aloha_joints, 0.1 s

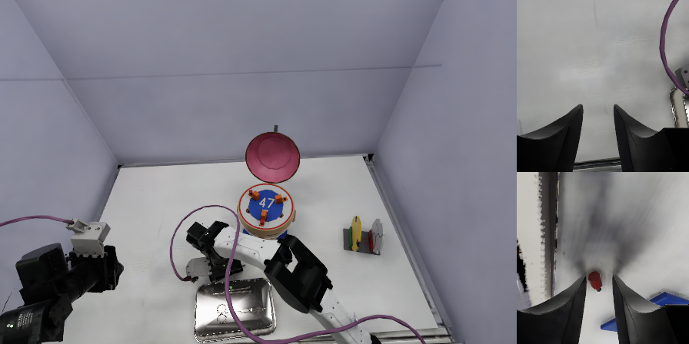R joints 54 134 106 -61 1 -55, 277 29 16, 1 1 -100, 94 33 2, 28. L joints 14 40 50 -50 14 13, 216 325 218, 77 -7 -64, -9 -100 -1, 35. Camera -46 -53 878, 65 -1 -76, -4 -100 -2
[0.244, 0.706, 0.876, -0.871, 0.248, 0.227, 0.40, 0.940, 2.330, 1.853, -1.065, 0.019, -0.953, 0.33]

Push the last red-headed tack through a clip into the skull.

[0.244, 0.706, 0.876, -0.871, 0.248, 0.227, 0.42, 0.950, 2.333, 1.838, -1.062, 0.020, -0.956, 0.32]
